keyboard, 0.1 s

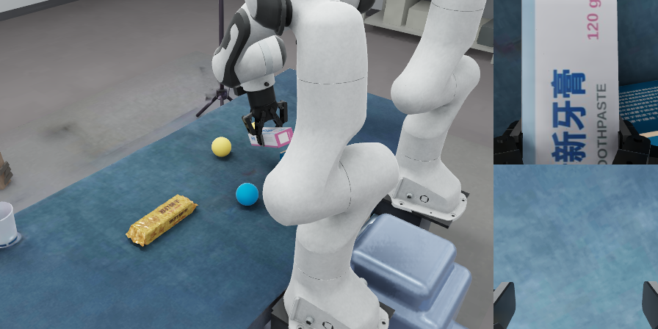R 205 633 1478, 0 100 0, 36 0 -93, 85. L 67 711 1129, 22 97 -14, 87 -12 49, 50. Camera 836, 0 58 81, 100 0 0

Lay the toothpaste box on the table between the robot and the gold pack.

L> a13 s21 i2 e4 x40
